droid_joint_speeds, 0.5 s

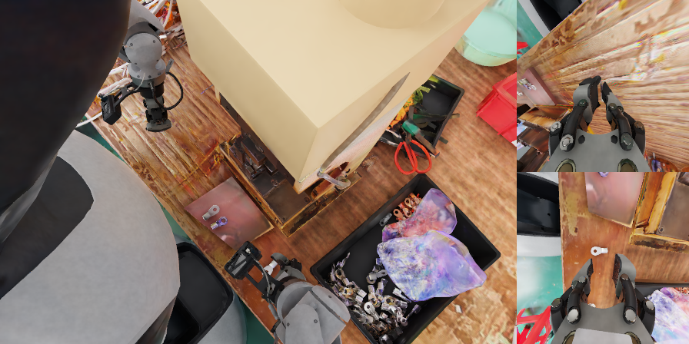R joints -91 -29 55 -124 -80 -41 35, 222 -155 78, 11 46 -88, 98 12 18, 36. L joints -6 -41 57 -90 155 8 37, 248 304 34, -28 -25 -93, 34 88 -34, 1. Camera 145 -192 954, 22 24 -95, 75 -67 0

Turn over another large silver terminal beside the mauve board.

[0.52, 0.25, -0.62, 0.00, -2.05, -0.01, -1.52, 0.70, -0.11, 0.06, 0.02, -0.10, 0.01, -0.03, 0.06, 1.00]
